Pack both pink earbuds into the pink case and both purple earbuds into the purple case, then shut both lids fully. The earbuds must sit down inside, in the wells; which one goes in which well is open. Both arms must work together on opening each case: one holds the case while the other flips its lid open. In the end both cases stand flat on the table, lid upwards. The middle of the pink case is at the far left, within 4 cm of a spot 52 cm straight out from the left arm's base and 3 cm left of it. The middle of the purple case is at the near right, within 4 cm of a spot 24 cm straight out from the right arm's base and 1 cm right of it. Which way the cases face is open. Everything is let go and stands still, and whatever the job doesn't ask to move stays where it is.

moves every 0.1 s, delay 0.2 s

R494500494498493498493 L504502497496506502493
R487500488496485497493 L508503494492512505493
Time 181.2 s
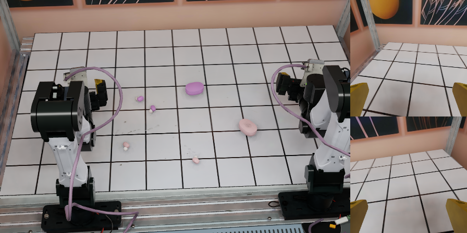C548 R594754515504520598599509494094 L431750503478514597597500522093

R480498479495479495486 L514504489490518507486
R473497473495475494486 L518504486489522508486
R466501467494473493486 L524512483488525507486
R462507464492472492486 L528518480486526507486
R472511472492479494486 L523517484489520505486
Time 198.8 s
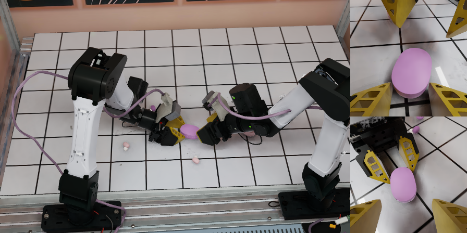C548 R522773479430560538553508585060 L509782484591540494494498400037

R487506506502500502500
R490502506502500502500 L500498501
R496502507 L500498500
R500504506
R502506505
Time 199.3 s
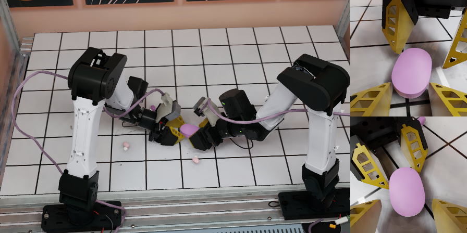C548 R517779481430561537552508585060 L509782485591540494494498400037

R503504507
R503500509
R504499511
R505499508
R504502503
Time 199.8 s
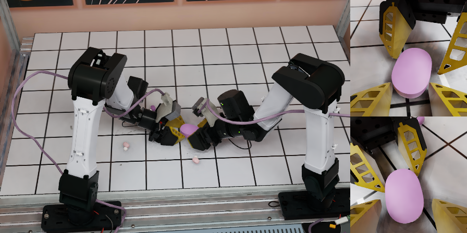C548 R516781482430560538552508585060 L509782485591541494494499400037

R504502501
R504502501
R504502501
R504502501
R503502501
R503502501
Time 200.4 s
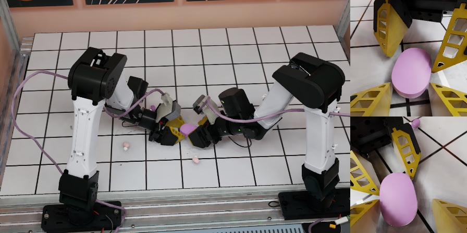C548 R516780483429560538553508585061 L509782485591541494494499400037

R503502501
R503502501
R503502501
R502502500
R502502500
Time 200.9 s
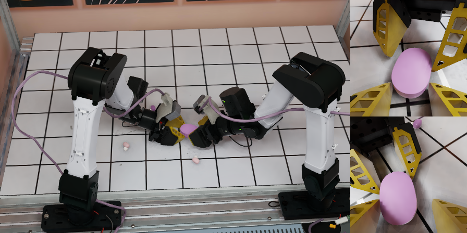C548 R517780483429559537551508586061 L509782485591541494494499400037

R502502500
R502502500
R501501499
R501501499
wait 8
R502499501
R502498502
R502495502
R502492502
R503488504
R503485505
R502482507
R501480509
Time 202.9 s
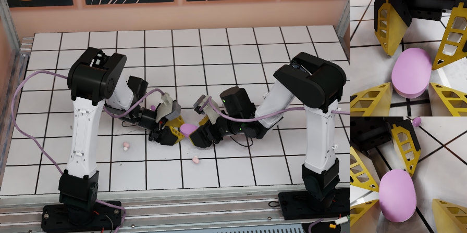C548 R517780483429561536551509585061 L509782485591541495495499400037

R500479512
R500478515503500502500
R501478518503500502500
R501477521504500502500
R501479520504501502500
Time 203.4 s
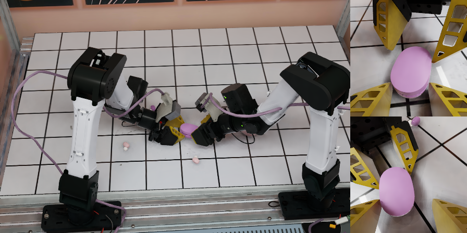C548 R519778483430562534551510586061 L509782485591541495495499400037

R502480522505502502500
R503480523505503502500
R504480525505503501500
R504481525506503501500
R505481526507504501500
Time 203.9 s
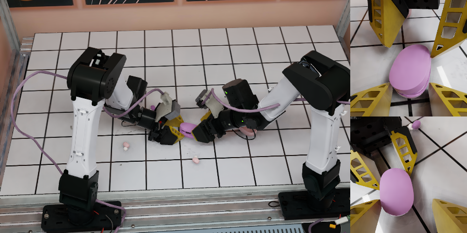C548 R519777485428562531549513586061 L509782485591541496495499400037

R505481528507504501500 L501500498
R506482528507505501500 L501500498
R505482527507505500500 L502499498
R505483526507505500500 L502499497
R505484526507506500500 L502499497
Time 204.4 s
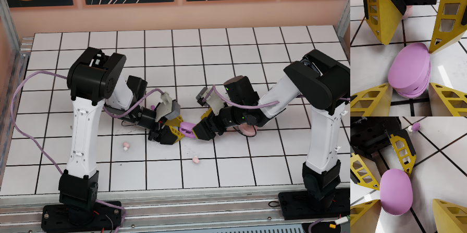C548 R519776486427562529547514587061 L509782486591542496496500400037

R505484525507506500500 L502499497
R505484525508506500500 L501499497
R505484525508506500500 L501499497
R505484525508506500500 L501499497
R505484525508506500500 L502499497
R504479526509506501500 L501499497
R504474526510506502500 L501499498
R503468519511506503500 L501499498
R503462511512507505500 L501499498
R503466500512507505500 L501500498
R502476486508504504500 L501501502
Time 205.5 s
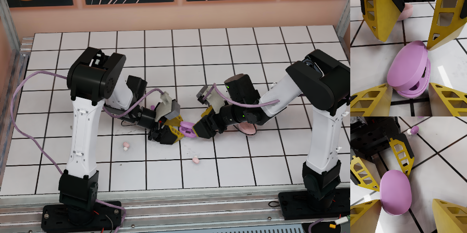C548 R520772488428560534549511586061 L508782485591540495495498400037

R498485480504501504500 L500503506504498502490
R494489480501499504500 L500504507504498503490
R494490484501500504500 L500504507504498503490
R494490486501500504500 L500504507504498503490
R493489489501499505500 L500503507504498503490
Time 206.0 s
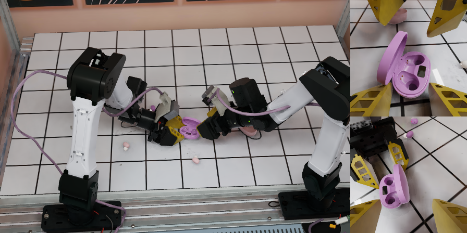C548 R523771483431560541554505584061 L509781483592538492493495400037

R492489493500499505500 L500502506504499502490
R492490496500498505500 L500501504
R492493495500498504500 L500500503
R492494495500497504500
R492496495499497503500
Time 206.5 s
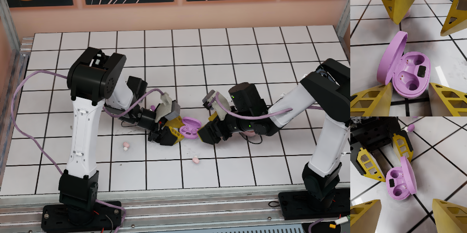C548 R523772481432561541555505583061 L509782485591541494495498400037

R492498494499497503500
R492498494499497503500
R492498494499497503500
R492497494499497503500
R492497494499497503500
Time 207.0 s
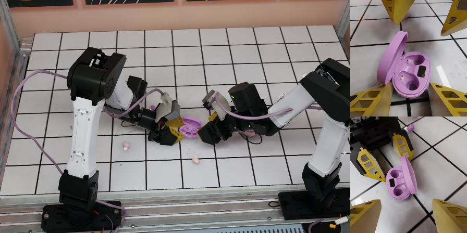C548 R523772481432561541556505583061 L509782485591541495495499400037

R494497494499497503500
R496498496499498502500
R497499497
R497499497
R498499497
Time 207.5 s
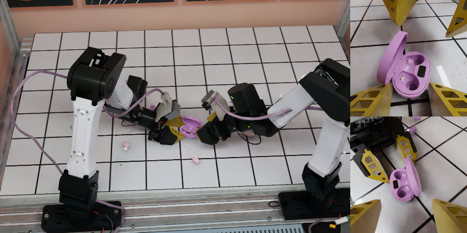C548 R522772480431560541555506583061 L509782485591541495495499400037

R499499498
hold
hold
hold
hold
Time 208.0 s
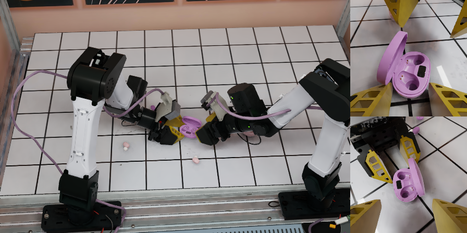C548 R522772479430560539553507584061 L509782485591541495495500400037

R505489499502501502500
R509479497505501505500
R512469498509502508493 L500500499499500500514
R511463503513503511493 L500500499499500500510
R517474505515505511495 L494498500499498500506
R524486507516506511500 L488497501499496500500
R525500508512507507500 L484495501499495500500
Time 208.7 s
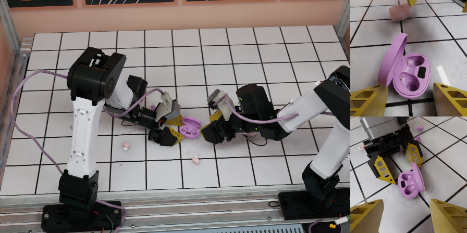C548 R524766477426552543553506585055 L509782485591541495495500400047

R518503510510506505500 L479494501499493500500
R507497511509504504500 L480490500500494499500
R503493511508503503500 L484487501501495499500
R502488511508503502500 L488478503505496498500
R503490510506503501500 L489470504507496498500
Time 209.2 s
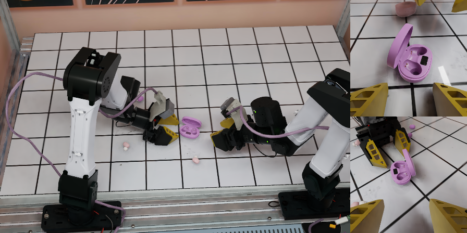C548 R532770475426546549557504582054 L504781487591541500500499400047

R504494509505503500500 L490475504505495505493
R504494509505502500500 L490485505501494513493
R503495508504502500500 L489497506496493521494
R503497505503502499500 L488502509494492525500
R501498503 L486503510495492527500
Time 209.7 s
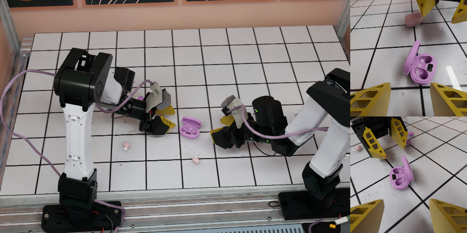C548 R531768477425543551557502582054 L501773490590544507505505400040

R501499502 L485503508494493529500
L483503508494493529500
L481503509494493530500
L479504508493492530500
L477506507493492530500
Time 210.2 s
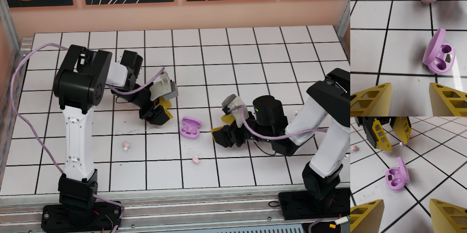C548 R532768478427542553559500581054 L499773497573568510511503401038

L476509506492492530500
L475514505490491531500
L475517504488490532500
L474517503488490532500
L474515502489490532500
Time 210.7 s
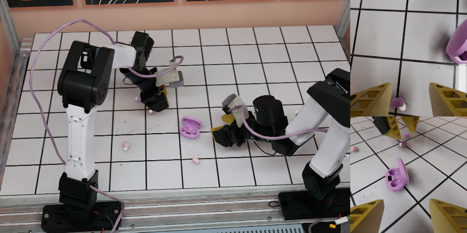C548 R532768478427542553559499581054 L495769505549586514516506402038

L473513501490490532500
L473512500490489532500
L473511499490489532500
L473510497490489533500
L473510495490490533500
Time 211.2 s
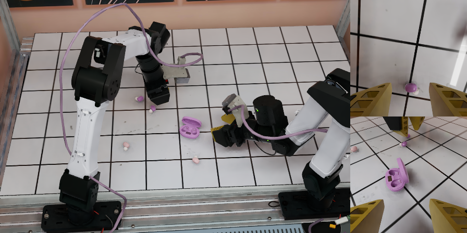C548 R532768478427542554559499581054 L492770511520597510523506403038

L475512490490492527500
L476514486491494520500
L477515483492496515500
L481513487494497512500
L484514489494497511500
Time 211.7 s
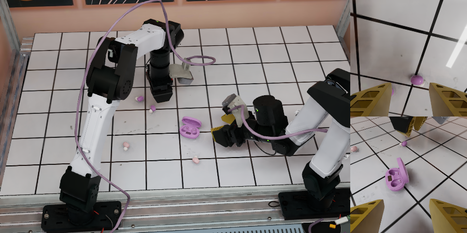C548 R532768478427542553559500581054 L489772513497600504529505404038

L485516489494498510500
L486514489494498510500
L487510490495498509500
L487508491496498508500
L488508492496498508500
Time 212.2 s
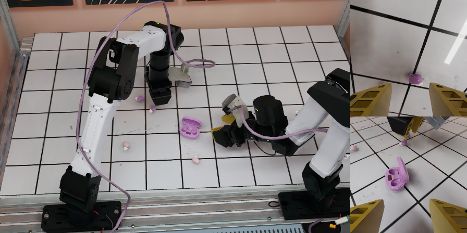C548 R532768478427542553559500581054 L488775512494600502529503405038

L488508492496498508500
L489507492496499507500
L493504494498499505500
L496501497499500503500
L499500498
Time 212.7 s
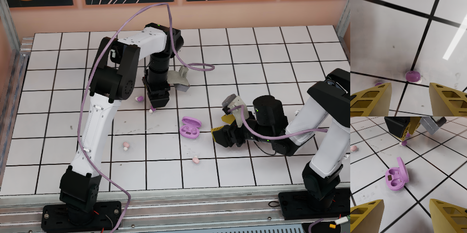C548 R532768478427542553559500581054 L485776510489599499531502405038

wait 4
L500506499
L499510499498500500500
L499512499
L500514499498500501500
L500513500
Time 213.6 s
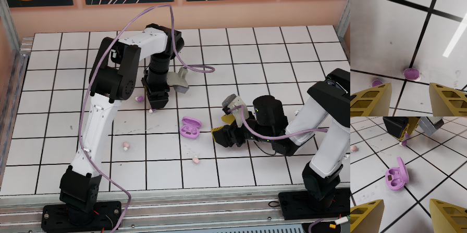C548 R532768478427542553559500581054 L484777509486599498531502405038

L500513501498500500500
L500510501
L501510502
L501508503
L502506503
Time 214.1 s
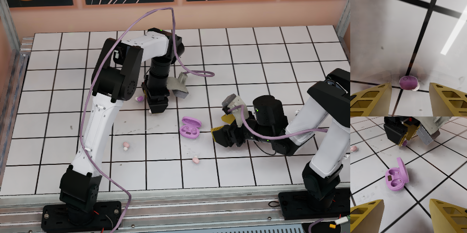C548 R532768478427542553559500581054 L484781508484599494531499405038

L502506503
L502506503
L502505503
L502506503
L502506503
L501505502
L500504501
L500502501
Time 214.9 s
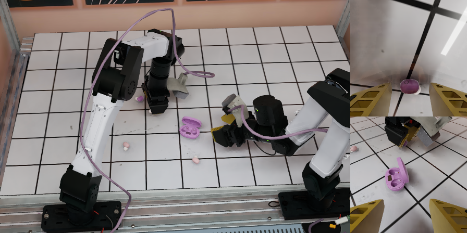C548 R532768478427542553559500581054 L484783509485599494531499405038

hold
hold
hold
hold
L500499500
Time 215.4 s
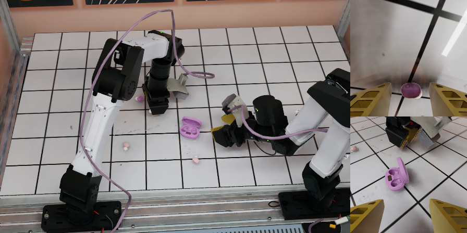C548 R532768478427542553559500581054 L484783509485599495531500405038

L501499500
L501499500499500501493
L501498501500500501493
L501497501500500500486
L501497501500500500486
L501497501500500500489
L501497501500500500494
L501497500500500500495
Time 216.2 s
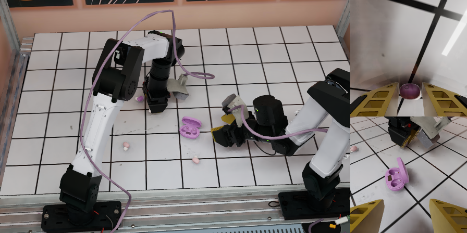C548 R532768478427542553559500581054 L484783509484599495531500405021

L501497500500500500495
L502486502502500499505
L503474505505500497500
L503471506506500497500
L503468506507500496500
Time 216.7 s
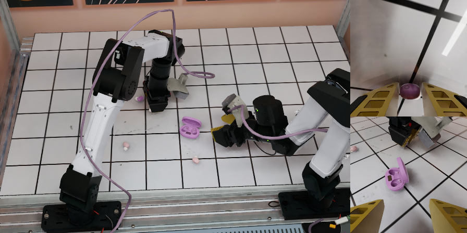C548 R532768478427542553559500581054 L485783510485599496531500405021

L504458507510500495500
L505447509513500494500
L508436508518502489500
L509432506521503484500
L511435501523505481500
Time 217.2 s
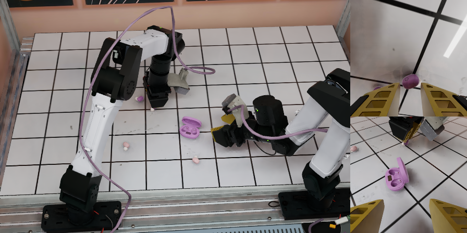C548 R532768478427542553559500581054 L485777511487599500531504405018

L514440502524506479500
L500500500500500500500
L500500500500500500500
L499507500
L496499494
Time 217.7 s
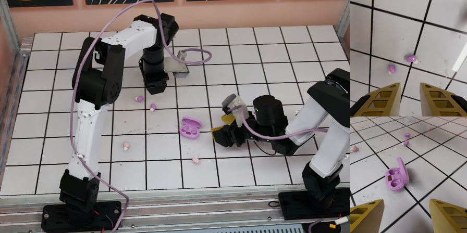C548 R532768478427542553559500581054 L487761510499599515529514406017

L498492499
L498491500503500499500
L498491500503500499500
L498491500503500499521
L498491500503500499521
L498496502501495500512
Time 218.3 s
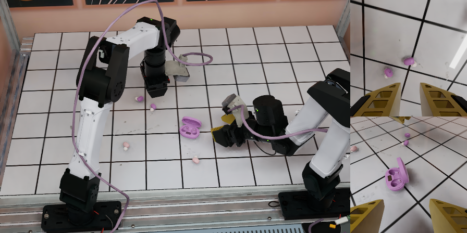C548 R532768478427542553559500581054 L486765509498599511529511405021

L498500506499490501500
L498509509497485503500
L498515511495483504500
L497522508494486504500
L494528504491486506500
